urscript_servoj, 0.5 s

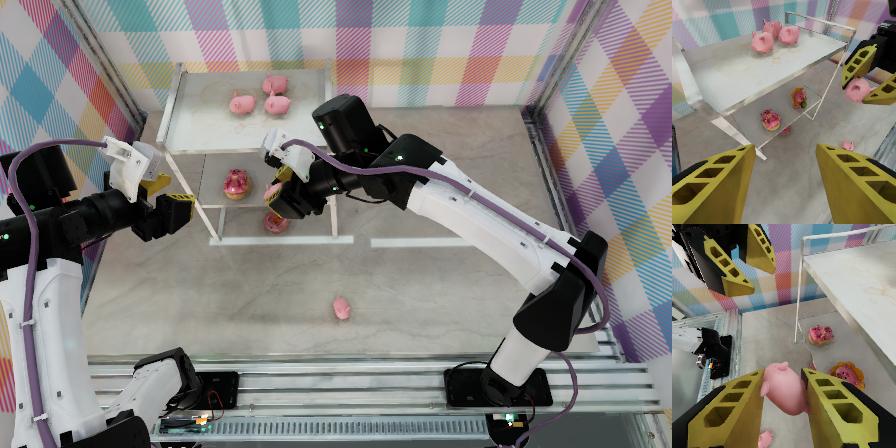R joints 49 99 101 -40 -27 -17, 264 103 314, 13 83 -55, 98 -18 -5, 35. L joints 17 58 74 -63 46 37, 258 260 332, 67 -54 -51, -62 -78 1, 58. Camera -107 1 854, 50 1 -87, -1 -100 -1
servoj([0.8556, 1.7242, 1.7616, -0.6987, -0.4686, -0.2886]) # right
rq_move(160) # right
servoj([0.2992, 1.0073, 1.2920, -1.0909, 0.8003, 0.6423]) # left
rq_move(97) # left

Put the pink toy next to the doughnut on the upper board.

servoj([0.9705, 1.9018, 2.0029, -0.4109, 0.1135, 0.0457]) # right
rq_move(167) # right
rq_move(94) # left
